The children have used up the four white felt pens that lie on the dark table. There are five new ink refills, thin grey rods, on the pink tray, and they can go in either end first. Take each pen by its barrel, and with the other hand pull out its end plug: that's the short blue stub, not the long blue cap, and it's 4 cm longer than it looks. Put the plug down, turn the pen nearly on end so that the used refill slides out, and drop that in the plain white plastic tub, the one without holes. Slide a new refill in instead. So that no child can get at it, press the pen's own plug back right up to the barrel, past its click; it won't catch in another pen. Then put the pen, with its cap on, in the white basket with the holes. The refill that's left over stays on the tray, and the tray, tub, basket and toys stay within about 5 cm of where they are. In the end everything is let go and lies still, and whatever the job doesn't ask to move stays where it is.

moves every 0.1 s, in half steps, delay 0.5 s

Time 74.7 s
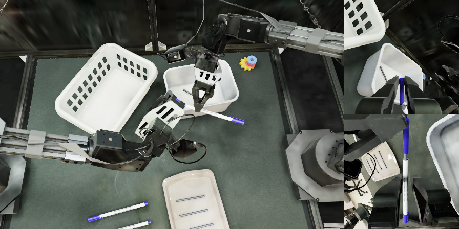C567 R514659325475582448525557578008 L496653335528549583560424524007

hold
hold
hold
L502500499
L503500498
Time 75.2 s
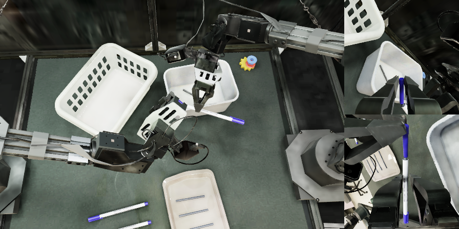C567 R514659325475582448525557578008 L497653335528549583561424524007

L505502497
L507502496
L507498496
L505498497
L503496498498498497494
L503496498497496495494
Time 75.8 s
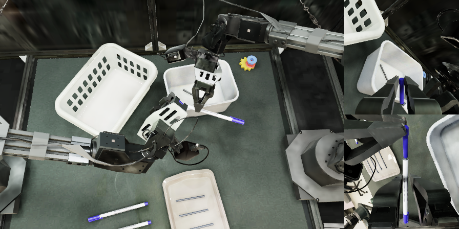C567 R514659325475582448525557578008 L497653334528549583561425524007

L503498498497494490494
L502498499496492486494
L499500498495488480494
L498504497493486476494
L497506495492486472494
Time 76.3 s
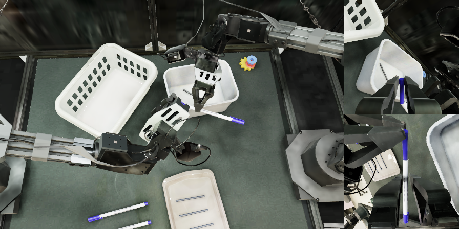C567 R514659325475582448525557578008 L498653334527550582560425525007

L498506497491484470494
L499510494490482468494
L500510493492482467494
L501508495495488477494
L502506496496492481494
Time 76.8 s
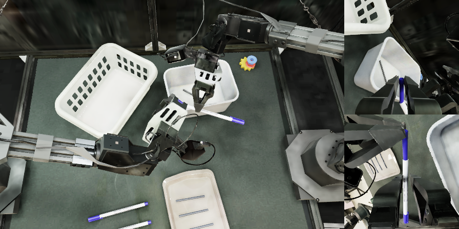C567 R514659325475582448525557578008 L498655333526550582546418535007

L506506494496492481494
L509506495496494486494
L509504495498496489494
L507502496499498494494
L503500498
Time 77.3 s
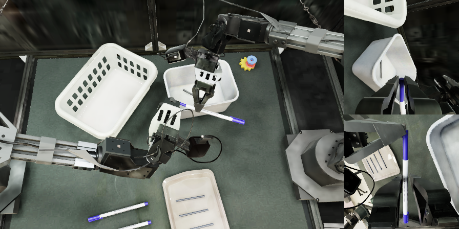C567 R514659325475582448525557578008 L498657332526550583525414544007

hold
hold
hold
hold
hold
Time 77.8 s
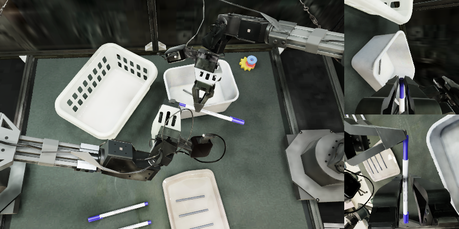C567 R514659325475582448525557578008 L499658331528549583518413546007

L514502496
L525502492
L529502490
L528502492
L528502492
L528502492
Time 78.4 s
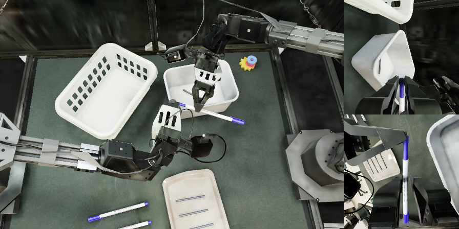C567 R514659325475582448525557578008 L500658331528549582516413546007

R495498499 L532502488
R490496499 L536500486
R489496497 L527498486
R486494497 L521496485500506500494
R484494493499502505493 L520496483500508500494
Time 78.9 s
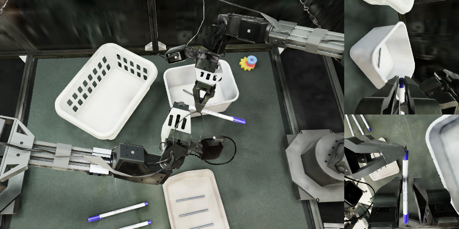C567 R515659325476582449525556579008 L505658330526549583516413547007

R483494491499500505493 L520496483500508500494
R483492491499502505493 L508494486502510499494
R481492492499502505493 L498496489502510499494
R481492492499502505493 L489494493500510500494
R484494493499500505493 L484494493500508500494
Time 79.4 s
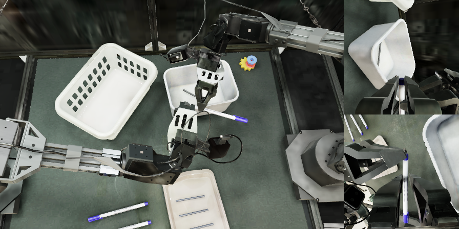C567 R516660326478583449526556579008 L507659330523550584515413547007

R487494494 L487494494499506498514
R491496496 L491498496498502501514
R495496499 L493498497498502501511
R503502505 L493492500
R507504508 L494492501
